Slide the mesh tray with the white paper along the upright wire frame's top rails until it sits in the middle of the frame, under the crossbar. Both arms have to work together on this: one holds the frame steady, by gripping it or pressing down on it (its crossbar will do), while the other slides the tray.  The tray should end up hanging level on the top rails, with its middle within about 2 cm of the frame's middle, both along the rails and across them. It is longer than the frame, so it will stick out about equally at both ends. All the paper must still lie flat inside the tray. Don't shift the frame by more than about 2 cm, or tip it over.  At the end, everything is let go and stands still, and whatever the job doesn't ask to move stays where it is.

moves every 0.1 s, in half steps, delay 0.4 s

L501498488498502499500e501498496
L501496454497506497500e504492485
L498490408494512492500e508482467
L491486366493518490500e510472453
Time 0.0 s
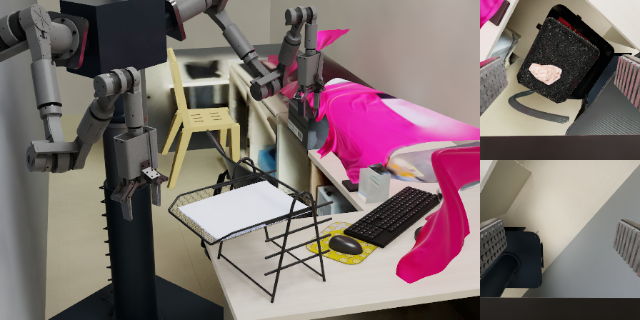C523 R442689603503600498438500421083e396660624 L557689781501600500439501421083e530667806

L475482335491522489500e512464439
L456478316489524488500e508456429
L434478310489524488500e505448424
L416484315489522488500e501442423
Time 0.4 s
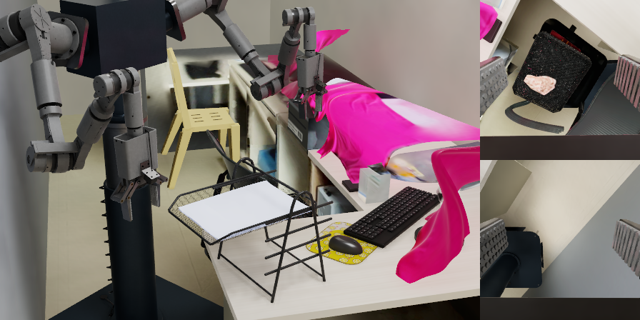C523 R442689603503600498438500421082e396660624 L557687761507600494434500425082e531664800

L406490329490518491500e497438424
L403498347492514491500e492436427
L409504369492510491500e489436432
L421510394494508492500e486440442
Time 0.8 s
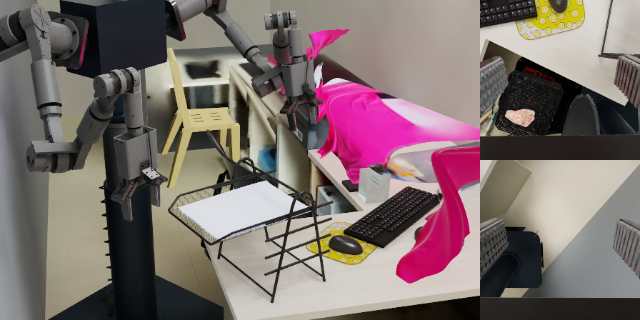C523 R442689603503600498438500421082e396660624 L543682719513598482422499437082e532653784

L436512413496504493500e485446450
L453512434495500494500e486454461
L469510456497500495500e491468474
L485508479e494482486
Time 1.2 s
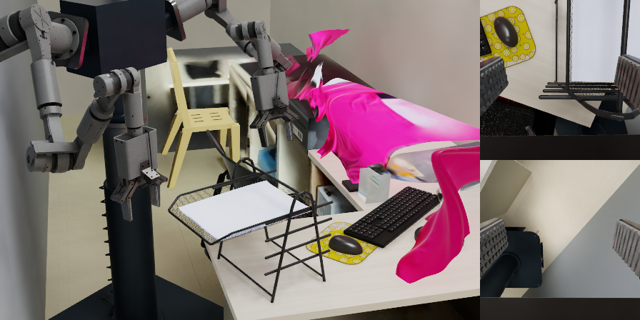C523 R442689603503600498438500421082e396660624 L523683688517595474418499443082e530640770

L497504497e499496498
hold
L501504504
L503504505
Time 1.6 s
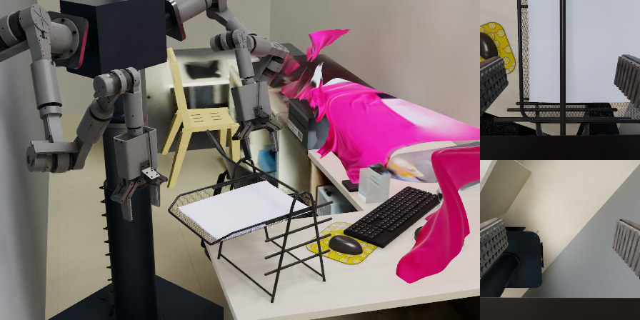C523 R442689603503600498438500421082e396660624 L515684676520594471417500444082e527633763

L503504505
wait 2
L502510499498500499460
L505518497498500499460
L506522500500500500467
L507518498500500500486e512492503
L505516497e512486501
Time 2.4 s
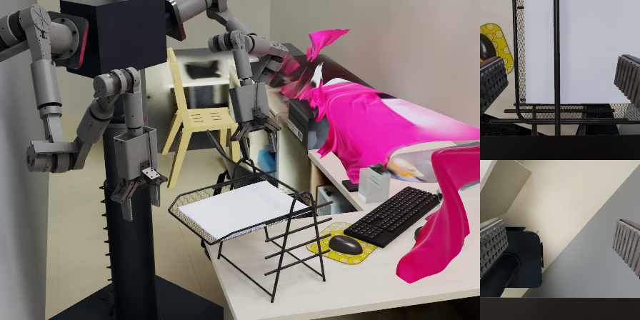C523 R442689603503600498438500421082e396660624 L514685676519594471417500444074e527632762

L508516500502498501505
L506512500
L504510499
L502510499500500500490
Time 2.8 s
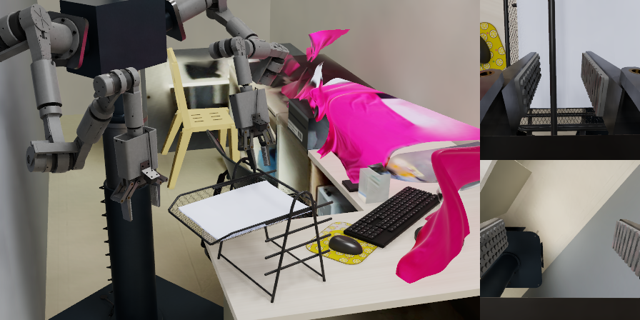C523 R442689603503600498438500421082e396660624 L515690676519594471417500444037e528633763

L502510499500500500490e508490500
L502510499501500498492e510486501
L506510500
L502506499
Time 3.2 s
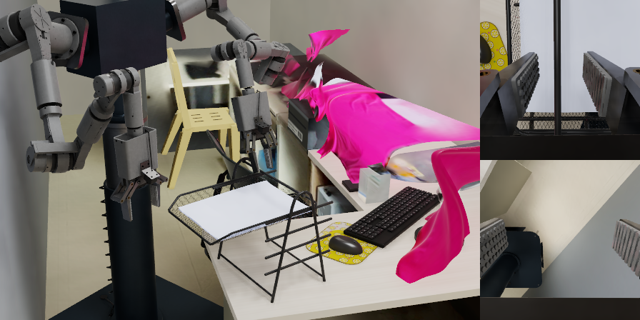C523 R442689603503600498438500421082e396660624 L515691675519594471417499444036e528632763

L500506500
L502506499
L502506499e510490503
L500504500e510488501
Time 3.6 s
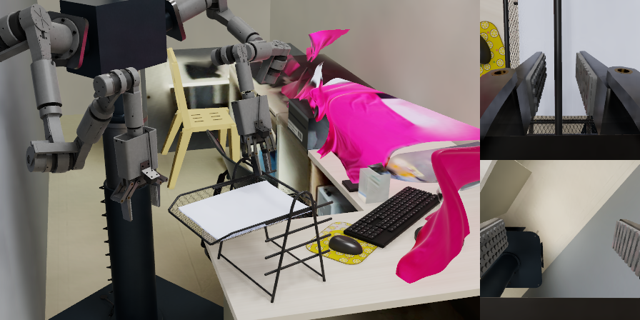C523 R442689603503600498438500421082e396660624 L516693675520594471417500444025e529631763

L504504501
L502504499
L502504499
L500506500
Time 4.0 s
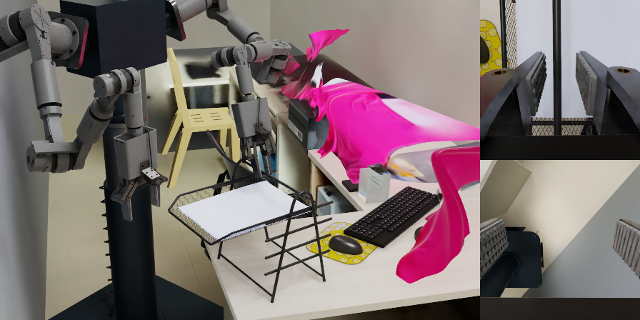C523 R442689603503600498438500421082e396660624 L516695675520594472417500444025e530631763

L500506500
L502504499e510488501
L502504499e510486501
L504504499
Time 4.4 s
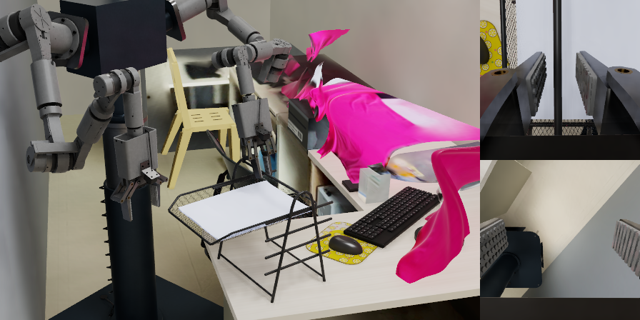C523 R442689603503600498438500421082e396660624 L516695674519594471417500444025e530630763

L502504501
L502502501500500500474
L500502500499500502474
L500500500500500500484
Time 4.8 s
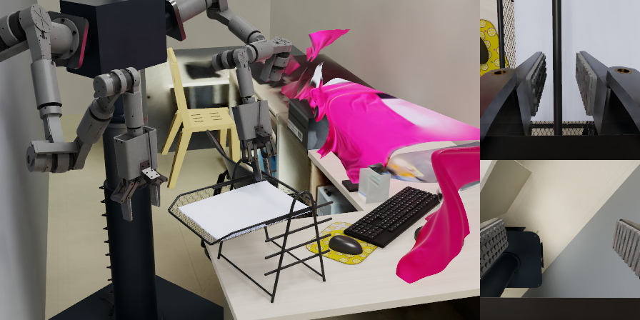C523 R442689603503600498438500421082e396660624 L516697674519594472417500444025e531629763

L502500501500500500494
L500500500500500500494
L499500502500500500494
hold
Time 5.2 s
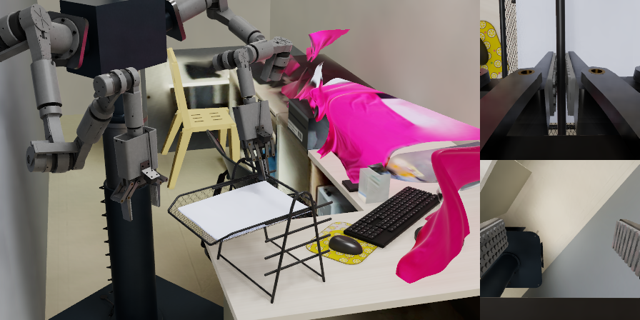C523 R442689603503600498438500421082e396660624 L517697674519594471417500444006e531629763

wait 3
R504504501500494500500e500500500
R512516508498478501500e499504504
R524530517497458503500e496508507
R533544528497442503500e495510509
R537556538499430504500e492512512
R538564549501424504500e492512512
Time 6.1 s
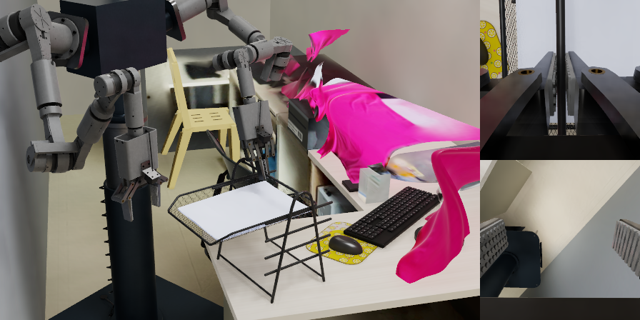C523 R444690603503600497444499417082e396661624 L516697674519594471417500444006e531629763

R536568556501422504500e490512512
R530568561501424504500e490512512
R522566561501430502500e490512512
R515558554503440503500e491510510
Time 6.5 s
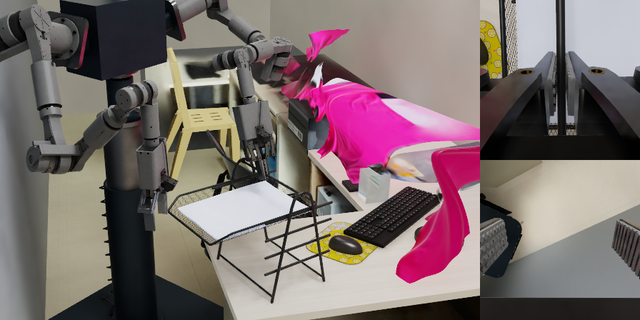C523 R452701611502600497494497400082e395663626 L516697674519594471417500444006e531629763

R508544544503456503500e496506507
R505524526502476501500e496504505
R501510511500492500500e499502502
hold
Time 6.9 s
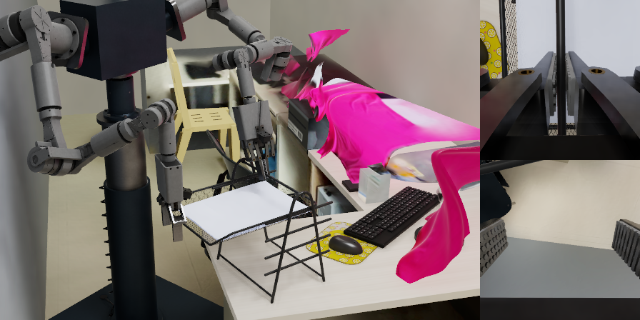C523 R457716623501600499547499412082e393665628 L516697674519594471417500444006e531629763

hold
hold
hold
R508500509
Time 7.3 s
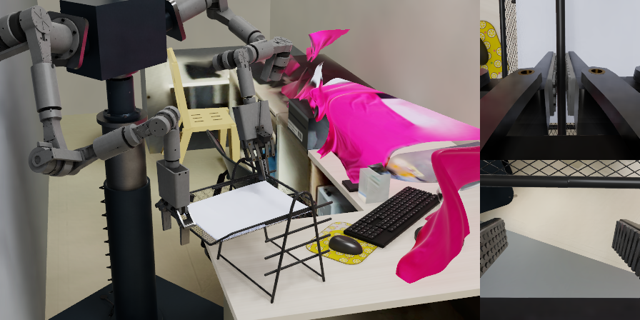C523 R458719627501600500557499418082e392666630 L516697674519594471417500444006e531629763

R516500515
R514500515
R515500513
R521500514
R524498517
R522498517
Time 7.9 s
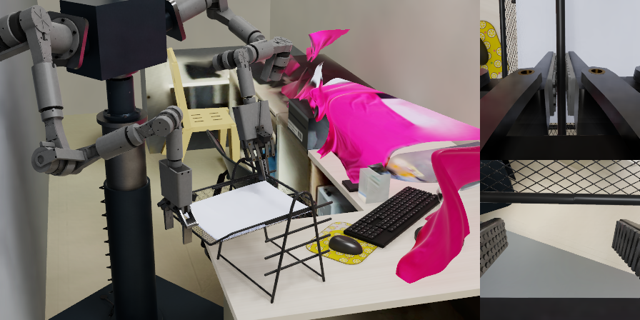C523 R460719629501600500557500418082e394666631 L516697674519594471417500444006e531629763

R522500517
R523500515
R523500515
R524500517
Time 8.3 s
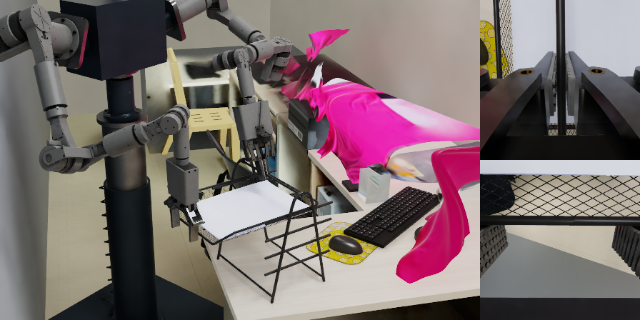C523 R465719632501600500557500418082e398665633 L516697674519594471417500444006e531629763

R524498517
R523498515
R521500514
R517500513
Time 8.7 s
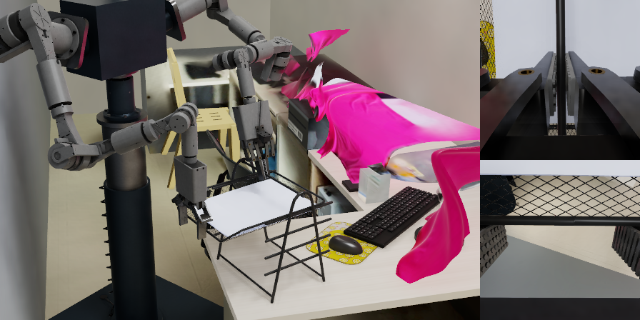C523 R470719635501600500557500418082e402664635 L516697674519594471417500444006e531629763

R516498511
R514498510
R514500510501500502500
R512500510
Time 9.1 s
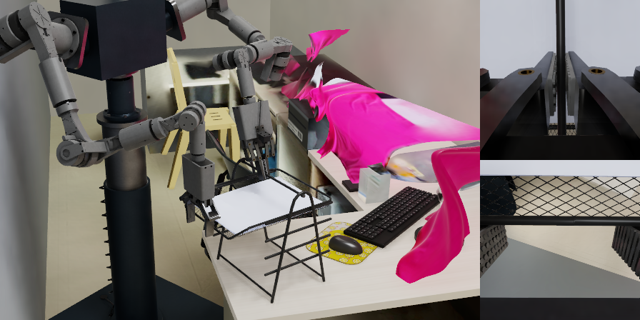C523 R474719639501600500557500418082e406662638 L516697674519594471417500444006e531629763

R512498508
R510500507
R508500507
R507500506
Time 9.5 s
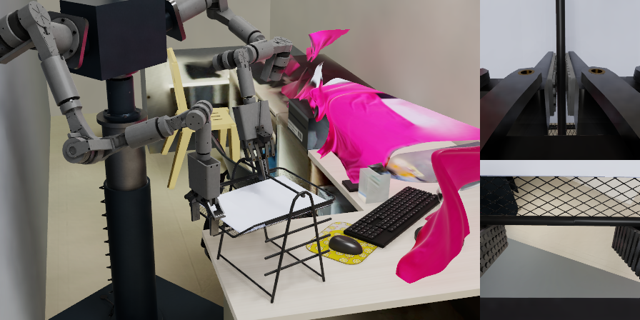C523 R477719641499600501557501418082e409661639 L516697674519594471417500444006e531629763

R507500504
R507500504
R507500504
R505500504
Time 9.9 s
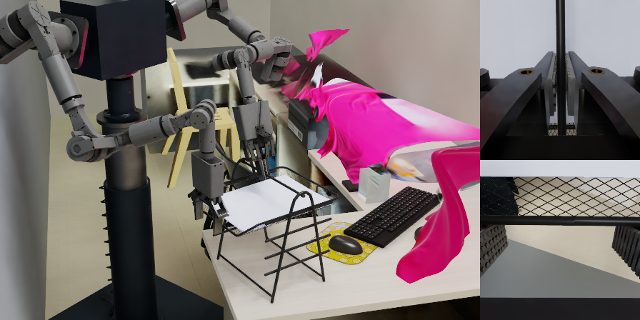C523 R478719642499600501557501418082e411660640 L516697674519594471417500444006e531629763

R505498504
R505500504
R505500504
R503500503
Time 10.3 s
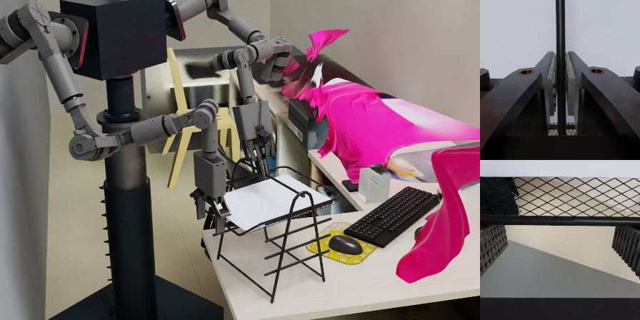C523 R480719643499600501557501418082e412660641 L516697674519594471417500444006e531629763

R503500503
R503500503
R505500504
R505500504
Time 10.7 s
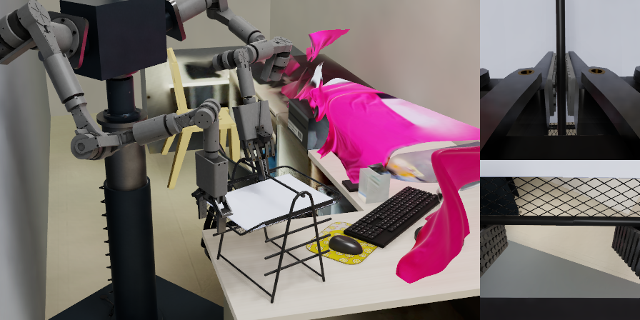C523 R481719643500600501556501417082e413659642 L516697674519594471417500444006e531629763

R503500503
R503500503
R505500504
hold
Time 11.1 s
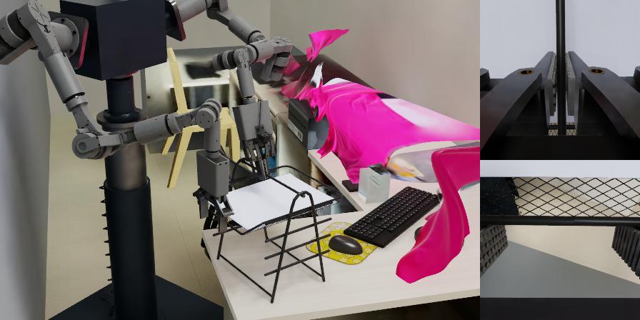C523 R482719644499600501556501417082e413659642 L516697674519594471417500444006e531629763

Re496496491
Re496498491
hold
hold
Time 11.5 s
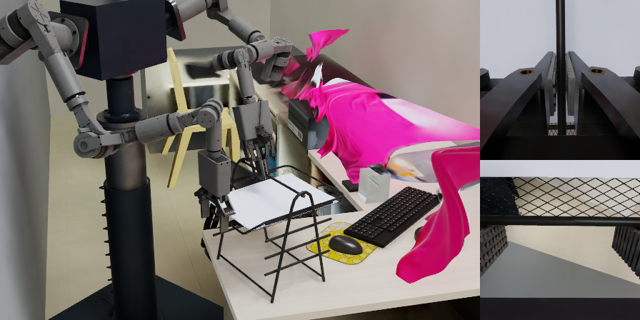C523 R482719644499600501556501417082e414659642 L516697674519594471417500444006e531629763

hold
R495498496 L500502500500500500540
R492500493 L500500500500500500540
R488492490 L500500500500500500540
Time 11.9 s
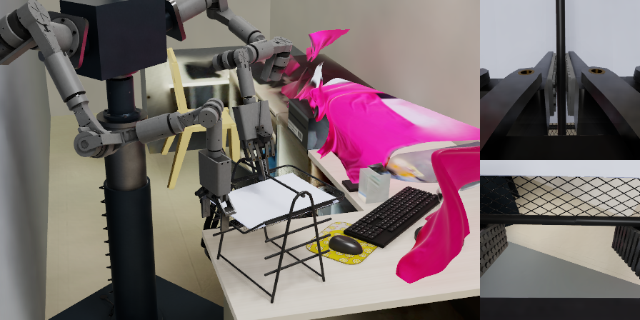C523 R482719645500600501557501418082e414658642 L516697674519594471417500444006e531629763

R484482489 L501500498500500500540
R490488493 L500500500500500500536
R484478489 L496482505500500500525
R474460482 L493464510500500500511e515472498
R472450475 L489442516e520462497
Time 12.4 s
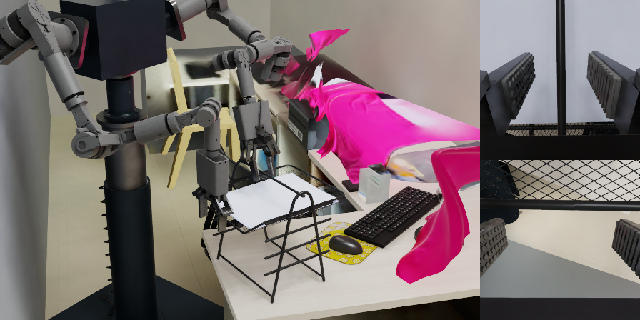C523 R480717643499600501557501418082e412658640 L517697674519594471417500444055e531628763

R472444475 L488426519
R476448481 L486428519
R482456484 L487432517
R489470488 L491450510
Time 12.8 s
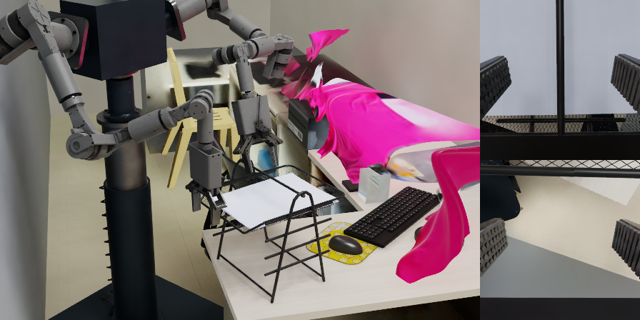C523 R475710640499600501557501418082e411658636 L515690677519594471417500444079e533625763

R492480491 L494466507
R497490497 L497484503
L498496499
hold
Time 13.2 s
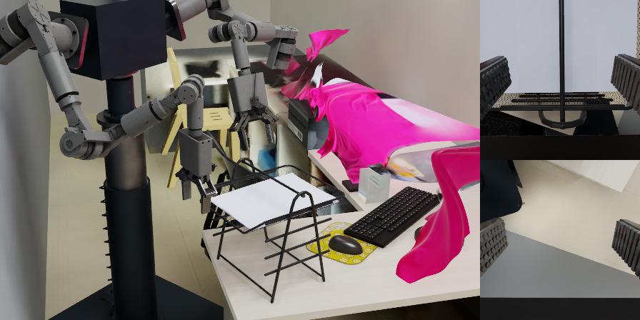C523 R470701637499600501557501418082e410656632 L512676680519594471417499444079e535618763

hold
hold
hold
hold
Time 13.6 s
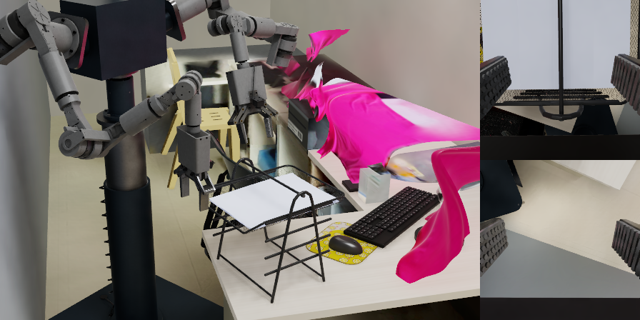C523 R470700636499600501557501418082e410655631 L512674681519594471417499444079e536617762

hold
hold
hold
hold
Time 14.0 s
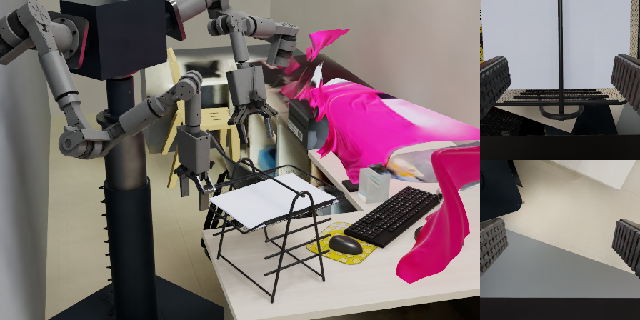C523 R470699636499600501557501418082e410655631 L512674681519594471417499444079e536617762

hold
hold
hold
hold
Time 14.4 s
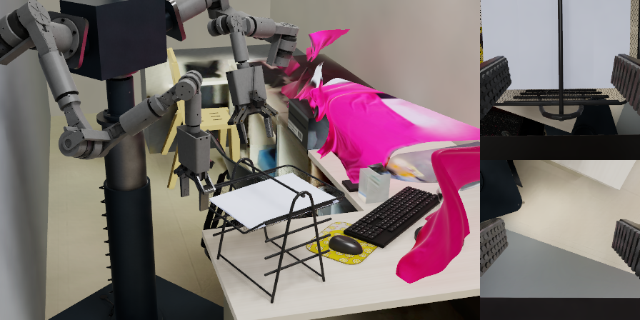C523 R470699636499600501557501418082e410655631 L512674681519594471417499444079e536617762

done
